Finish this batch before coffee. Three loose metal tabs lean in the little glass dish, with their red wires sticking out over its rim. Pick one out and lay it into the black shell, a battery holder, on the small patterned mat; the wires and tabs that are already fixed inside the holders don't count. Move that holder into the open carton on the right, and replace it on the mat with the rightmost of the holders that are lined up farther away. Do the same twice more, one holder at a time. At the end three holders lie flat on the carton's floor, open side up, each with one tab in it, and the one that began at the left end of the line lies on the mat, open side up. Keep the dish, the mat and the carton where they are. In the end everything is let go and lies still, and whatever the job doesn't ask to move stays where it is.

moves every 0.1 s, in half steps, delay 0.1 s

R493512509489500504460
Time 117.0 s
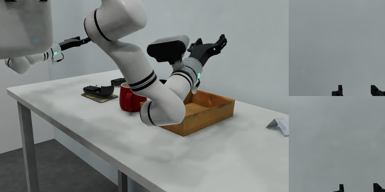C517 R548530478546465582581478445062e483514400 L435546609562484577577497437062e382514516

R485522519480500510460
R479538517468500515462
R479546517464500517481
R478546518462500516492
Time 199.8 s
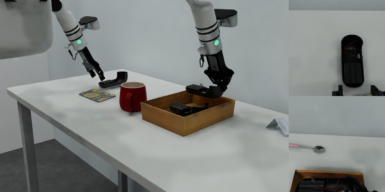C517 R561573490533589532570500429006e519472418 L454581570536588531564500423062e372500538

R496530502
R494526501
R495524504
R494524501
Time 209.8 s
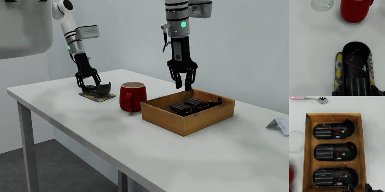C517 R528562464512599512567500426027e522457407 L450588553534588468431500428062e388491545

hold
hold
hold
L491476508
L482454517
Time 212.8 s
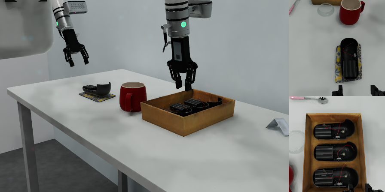C517 R528562464512599512567500426027e522457407 L437566565534588468431500428062e376479552

done
